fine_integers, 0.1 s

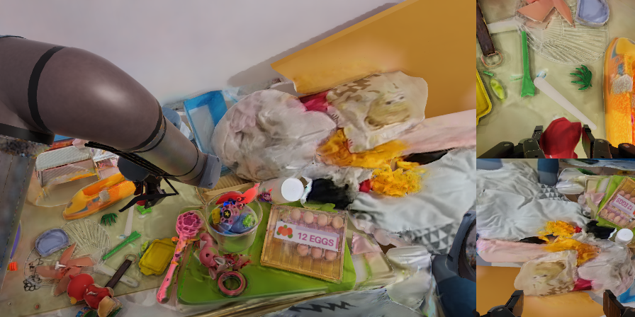R 374 -477 636, 50 -1 -87, -2 100 -2, 88. L 635 283 85, 11 31 -94, 86 45 25, 48. Camera -198 194 964, 72 -16 -67, -22 -97 0
37425,-47749,63582,-280,26236,-247,8758,63547,28260,8506,-15315,-26263,-5036,4764

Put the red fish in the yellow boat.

37425,-47750,63587,-280,26236,-248,8760,66385,30889,10314,-11233,-30956,-5130,747
